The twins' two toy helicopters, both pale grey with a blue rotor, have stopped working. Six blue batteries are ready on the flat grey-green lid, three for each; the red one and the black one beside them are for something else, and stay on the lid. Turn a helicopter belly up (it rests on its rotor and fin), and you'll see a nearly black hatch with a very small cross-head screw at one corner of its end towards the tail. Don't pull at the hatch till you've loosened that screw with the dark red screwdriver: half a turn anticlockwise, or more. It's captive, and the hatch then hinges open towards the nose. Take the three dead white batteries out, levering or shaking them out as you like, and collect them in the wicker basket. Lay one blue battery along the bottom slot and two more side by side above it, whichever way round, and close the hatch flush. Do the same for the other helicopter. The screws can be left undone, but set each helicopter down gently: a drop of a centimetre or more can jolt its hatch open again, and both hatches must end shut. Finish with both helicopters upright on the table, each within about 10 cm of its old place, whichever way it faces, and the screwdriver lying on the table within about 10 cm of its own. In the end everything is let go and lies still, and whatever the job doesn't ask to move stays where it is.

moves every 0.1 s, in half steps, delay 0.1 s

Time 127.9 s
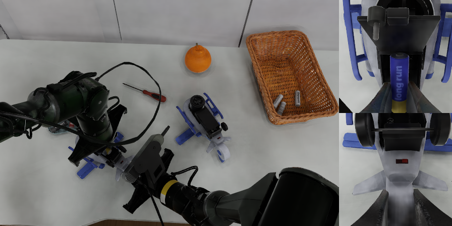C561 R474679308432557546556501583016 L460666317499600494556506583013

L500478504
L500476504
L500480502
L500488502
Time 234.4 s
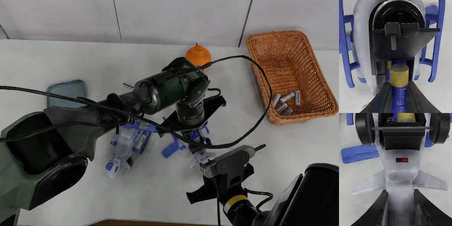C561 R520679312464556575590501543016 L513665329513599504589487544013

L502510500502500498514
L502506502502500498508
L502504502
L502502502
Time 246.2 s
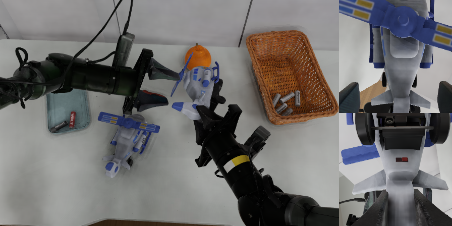C561 R514637329460517590466589468016 L503640342592538506534413536066

L580526506
L560522509
L544518510
L524512507
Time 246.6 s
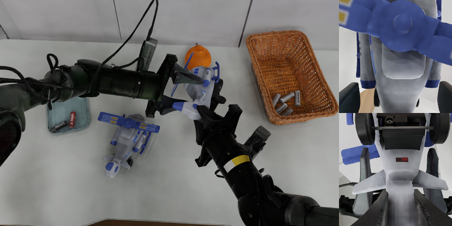C561 R514637329460517590466589468016 L514644342593537505533413536066

L512506505
L504504504
L502504504
L502504504504498502460
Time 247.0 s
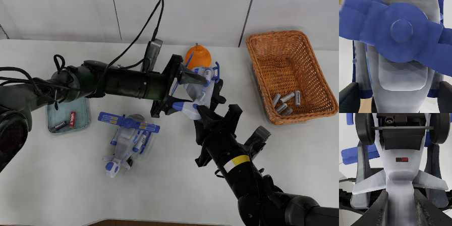C561 R514637329460517590466589468016 L515644342593537506533412536066

L502504502504498502460
L502502502504500502460
L500504502502500502460
L500504502502500502460
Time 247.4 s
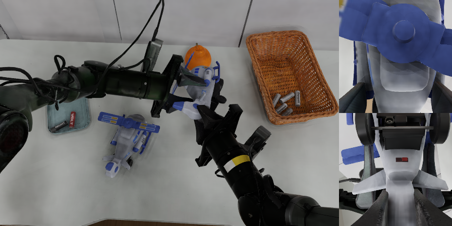C561 R514637329460517590466589468016 L516644343593537506533412535055

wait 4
R498502500500498500530
R498502500500498500530
R498502498500500498524
R502510498498500496505 L502486494
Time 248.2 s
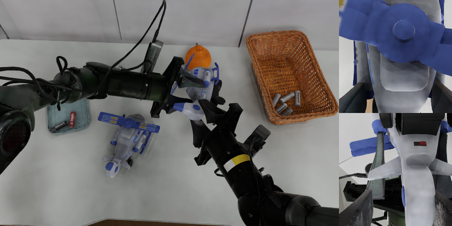C561 R513636329460515590465589469045 L515647344591540508535413534055

R504510498 L502480492498502494490
R504510500 L502482492
R502510498 L502482492
R502510498 L502484494
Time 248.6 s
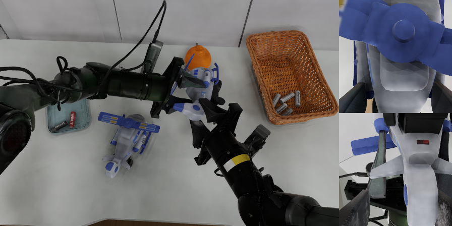C561 R513636329460515590466589469045 L515646343592539507535413534055

R502510498 L500490496
R502508498 L500496498
R502508500
R513504475
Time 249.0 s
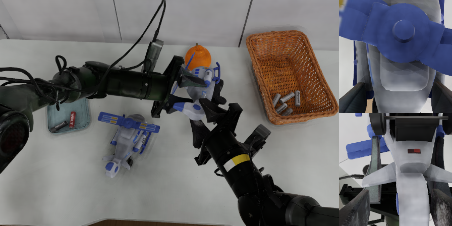C561 R513636329460516590466589470045 L516645343592538506534412534055

R524498449
R533484424
R538468414502502498500
R532448419508502494500
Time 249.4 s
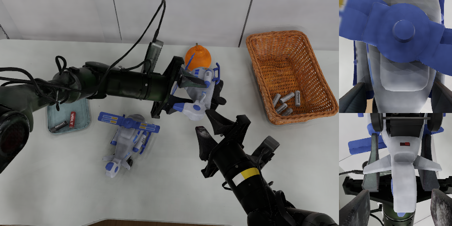C561 R518634319460516590467589469045 L516645343592538506534412535055

R529438427507504488500
R525448425501500486500 L502510496509508512490
R525462421493494484500 L503518488517518523490
R519484427487490487500 L505528484530528537490
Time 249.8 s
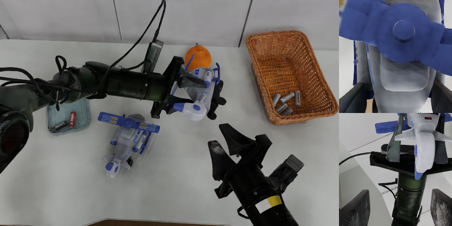C561 R521624306461515591471592472045 L516646342591541504537413532055

R513500435485486487500 L505536482538534544490
R506506460490490490500 L505540486546534548490
R501506480494494494500 L504540492548534548490
R498504492 L502538496552534546490
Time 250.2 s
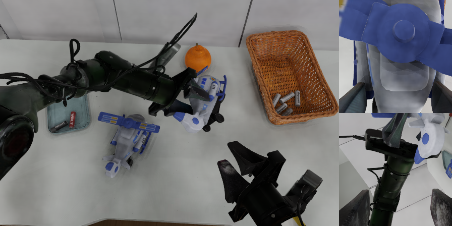C561 R524623299458523588478591465045 L516651338580560496560421505055

R496500496 L502536500554534546490
R496498496 L502536502554534544490
R496498496 L504534504556534542490
R496500496 L506536506556534542490
